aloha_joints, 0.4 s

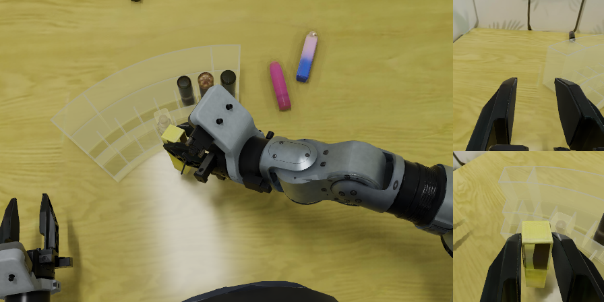R joints -55 -42 48 -16 75 30 -11, 301 39 115, 49 74 -46, 73 -64 -25, 21. L joints 14 68 -27 -17 -47 -37 24, 259 229 98, 99 -7 -13, -7 -100 1, 32. Camera 119 14 708, 25 -5 -97, -19 -98 0
[0.251, 1.183, -0.469, -0.289, -0.820, -0.643, 0.422, 0.39, -0.964, -0.736, 0.829, -0.271, 1.316, 0.531, -0.190, 0.26]

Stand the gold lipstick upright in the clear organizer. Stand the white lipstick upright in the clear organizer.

[0.256, 1.196, -0.452, -0.272, -0.834, -0.665, 0.403, 0.39, -0.972, -0.410, 0.955, -0.255, 1.085, 0.463, -0.605, 0.00]
